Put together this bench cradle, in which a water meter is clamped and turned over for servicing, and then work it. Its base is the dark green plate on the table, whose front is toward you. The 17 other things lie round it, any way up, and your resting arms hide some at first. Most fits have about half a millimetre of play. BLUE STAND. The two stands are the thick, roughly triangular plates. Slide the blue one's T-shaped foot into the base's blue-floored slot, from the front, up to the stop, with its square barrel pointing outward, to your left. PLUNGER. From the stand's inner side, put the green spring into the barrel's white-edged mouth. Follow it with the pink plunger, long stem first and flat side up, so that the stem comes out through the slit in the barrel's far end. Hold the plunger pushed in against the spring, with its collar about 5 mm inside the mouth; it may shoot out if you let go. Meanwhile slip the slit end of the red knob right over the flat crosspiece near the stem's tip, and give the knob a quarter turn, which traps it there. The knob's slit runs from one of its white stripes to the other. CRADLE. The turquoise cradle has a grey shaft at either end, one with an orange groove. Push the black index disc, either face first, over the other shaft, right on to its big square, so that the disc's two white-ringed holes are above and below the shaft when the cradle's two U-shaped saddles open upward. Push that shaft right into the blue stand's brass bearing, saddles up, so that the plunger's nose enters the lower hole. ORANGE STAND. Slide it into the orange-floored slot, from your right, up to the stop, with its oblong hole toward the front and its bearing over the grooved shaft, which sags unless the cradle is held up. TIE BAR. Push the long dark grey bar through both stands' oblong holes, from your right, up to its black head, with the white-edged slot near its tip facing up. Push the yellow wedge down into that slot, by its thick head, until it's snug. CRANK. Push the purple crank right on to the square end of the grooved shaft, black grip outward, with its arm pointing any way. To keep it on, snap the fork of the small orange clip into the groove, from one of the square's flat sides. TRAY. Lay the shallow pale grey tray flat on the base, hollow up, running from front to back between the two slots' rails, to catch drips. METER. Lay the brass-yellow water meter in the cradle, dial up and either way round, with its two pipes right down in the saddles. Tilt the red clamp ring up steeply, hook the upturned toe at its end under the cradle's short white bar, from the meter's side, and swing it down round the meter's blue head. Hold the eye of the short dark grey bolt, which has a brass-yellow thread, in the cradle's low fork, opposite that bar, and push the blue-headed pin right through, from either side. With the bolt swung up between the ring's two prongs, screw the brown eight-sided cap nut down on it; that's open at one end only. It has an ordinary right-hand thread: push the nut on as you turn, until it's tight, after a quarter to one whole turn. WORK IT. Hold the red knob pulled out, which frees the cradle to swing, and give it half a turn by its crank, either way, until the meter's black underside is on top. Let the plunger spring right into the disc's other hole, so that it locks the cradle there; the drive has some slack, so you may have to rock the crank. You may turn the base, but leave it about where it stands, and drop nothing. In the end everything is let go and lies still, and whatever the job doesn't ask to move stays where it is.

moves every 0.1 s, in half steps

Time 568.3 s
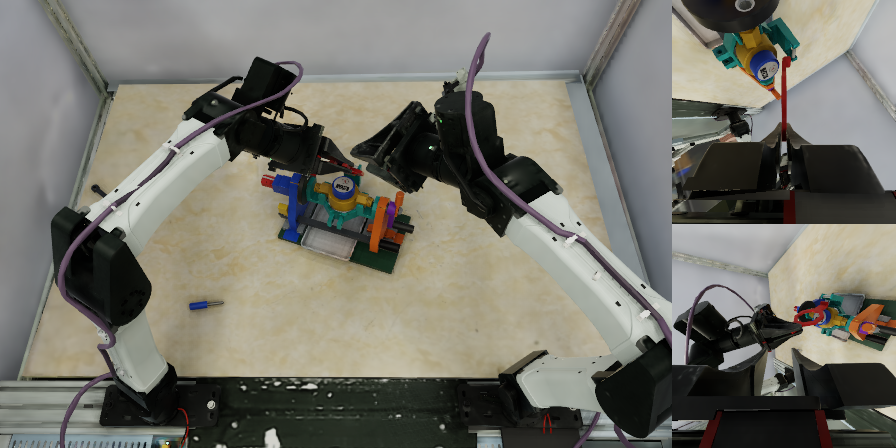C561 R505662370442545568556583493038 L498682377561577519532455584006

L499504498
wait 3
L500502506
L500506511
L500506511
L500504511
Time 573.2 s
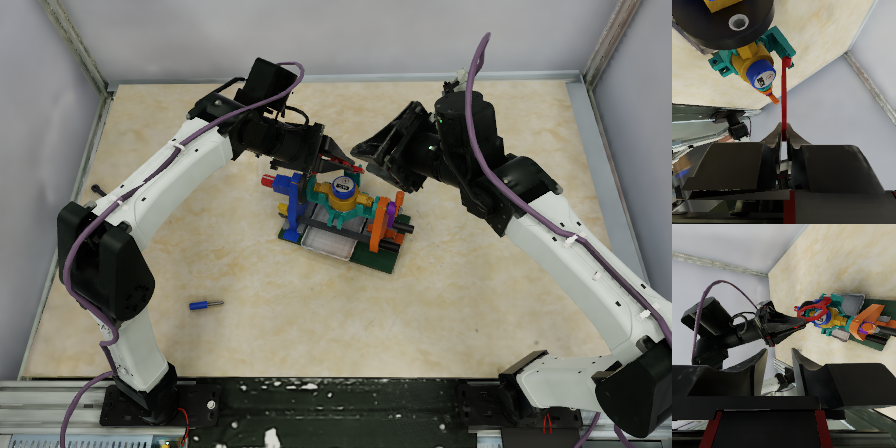C561 R505662370442545568556583493038 L498684380561576520531454583006

L501522502
L500500500500500500494
L500500500
L497500499
L497498499
hold
L498498494497500503495
L497498493496500506495
L499496492496500506495
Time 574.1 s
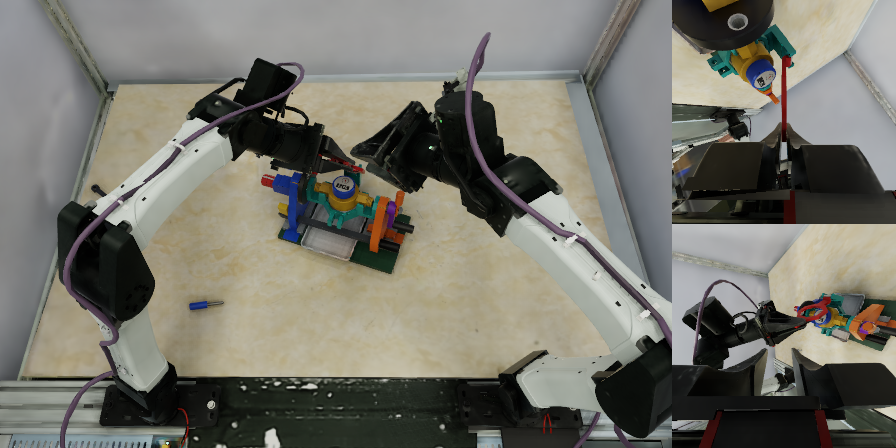C561 R505662370442545568556583493038 L499684380562576519531454583006

L500494494495500508495
L499484492496500506495
L496476491500498504495
L496478489
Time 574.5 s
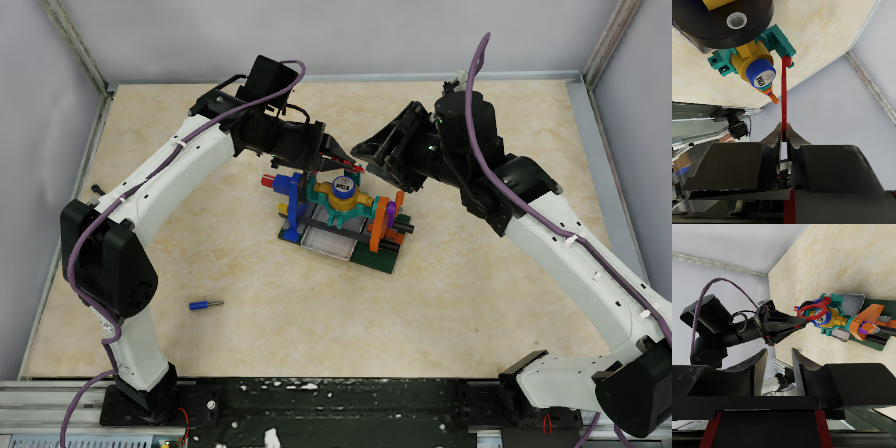C561 R505662370442545568556583493038 L499683380561577518531455584006

L496478489
L496478491
L495478491
L494478490
L496478491
L496478491
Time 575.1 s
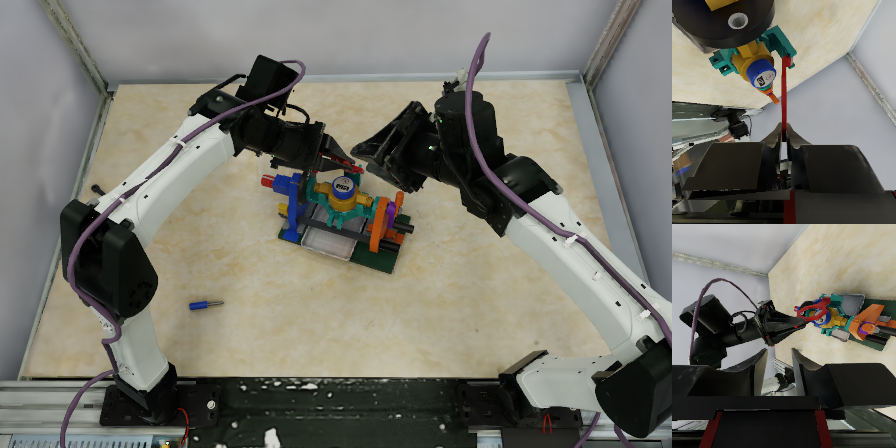C561 R505662370442545568556583493038 L499683380561578518532456584006

L497478493
L497482493
L496484495
L499486496
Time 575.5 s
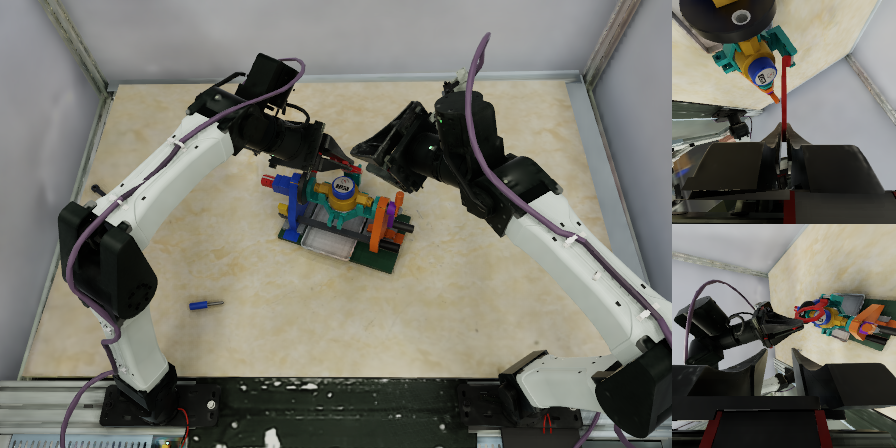C561 R505662370442545568556583493038 L498682379559579519532456584006

L501488497
L504492499
L504496500
hold
